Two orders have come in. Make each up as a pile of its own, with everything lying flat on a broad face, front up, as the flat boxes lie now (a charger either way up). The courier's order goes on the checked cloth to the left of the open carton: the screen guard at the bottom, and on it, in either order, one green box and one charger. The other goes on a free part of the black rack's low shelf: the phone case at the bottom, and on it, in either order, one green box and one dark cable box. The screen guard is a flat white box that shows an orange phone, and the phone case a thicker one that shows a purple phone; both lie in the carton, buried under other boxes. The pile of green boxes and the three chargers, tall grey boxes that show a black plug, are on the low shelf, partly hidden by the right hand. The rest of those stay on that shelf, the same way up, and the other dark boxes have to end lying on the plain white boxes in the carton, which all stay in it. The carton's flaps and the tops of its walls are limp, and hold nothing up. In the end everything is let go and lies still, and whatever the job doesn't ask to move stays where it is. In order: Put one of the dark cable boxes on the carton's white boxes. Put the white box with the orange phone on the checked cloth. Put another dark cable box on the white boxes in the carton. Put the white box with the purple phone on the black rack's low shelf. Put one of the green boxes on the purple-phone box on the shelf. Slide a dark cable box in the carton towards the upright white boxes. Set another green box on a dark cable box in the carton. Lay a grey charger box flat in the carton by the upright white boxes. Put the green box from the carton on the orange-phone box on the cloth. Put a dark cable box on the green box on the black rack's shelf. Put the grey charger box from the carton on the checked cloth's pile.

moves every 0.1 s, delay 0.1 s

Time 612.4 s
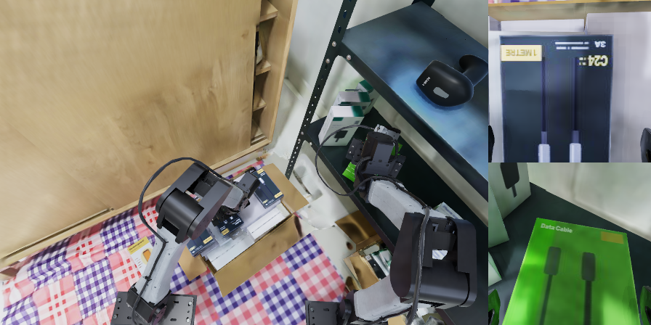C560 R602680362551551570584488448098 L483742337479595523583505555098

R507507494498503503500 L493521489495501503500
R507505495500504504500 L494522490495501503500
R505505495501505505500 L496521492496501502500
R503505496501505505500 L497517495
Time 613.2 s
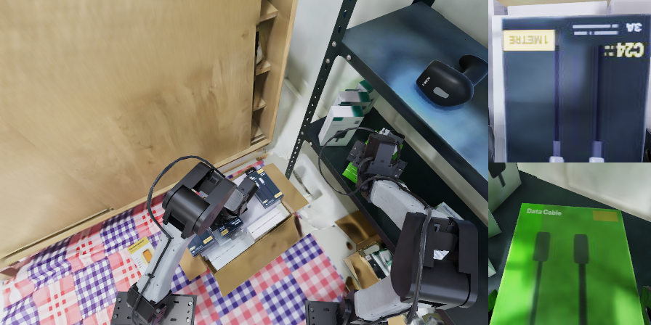C560 R604682360550556566581495442098 L480748334475595519583511555098

R502510492500507508500 L500509498
R501509493500506506500 L500509498
R502506495500504504500 L500509497
R502504496500503503500 L500509498
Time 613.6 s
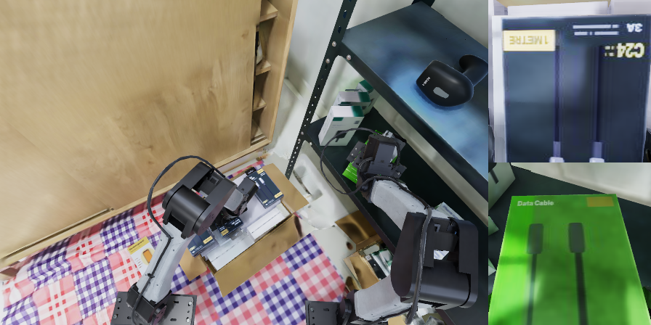C560 R604684358550558564579501438098 L480748334475595519583511555098

R501504496499503502500 L500507498
R501504496499503502500 L501505499
R502503496 L501505499
R501503497 L501505499
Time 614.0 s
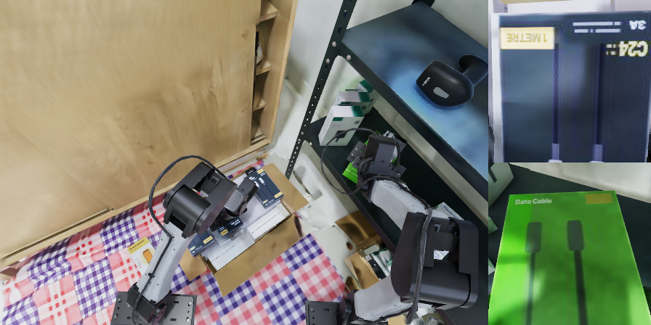C560 R604684358550559564578502437098 L480749334475595518583511555098

R501502497 L500505499
R502502497 L501505499
R502502497 L501504499
R501502497 L501504499
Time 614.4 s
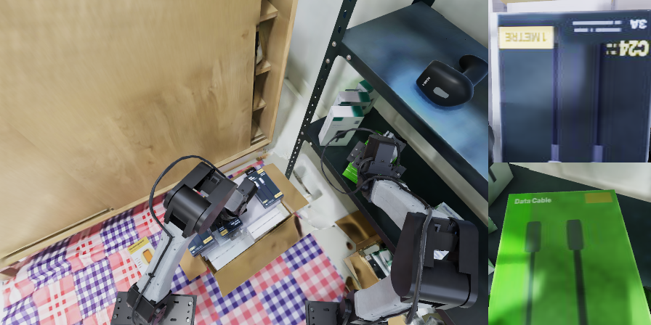C560 R603685358550559564578502437098 L480749334475595518583511555098

R501502497 L501504499
R502502497 L501504499
R501502497 L501504499
R501502497 L501503499
R501502497 L501502500
R502502497
R502502497
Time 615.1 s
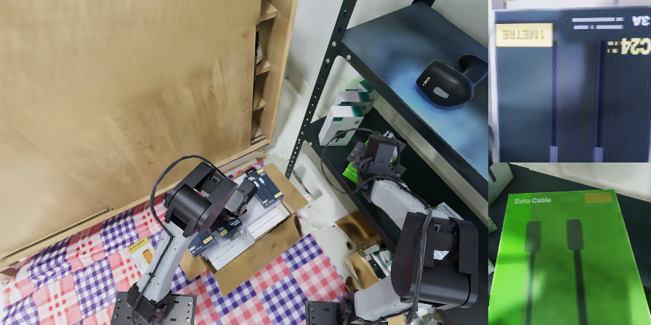C560 R603685358550559564578502437098 L480750333475595518583512555098

R501502498
R501502498
R502502498
R502501498
R501501498
R502502498 L501500502
R502501498 L501500502
R502501498500501500469 L501500501501500500464
R501501498500501500469 L501499502501500500464
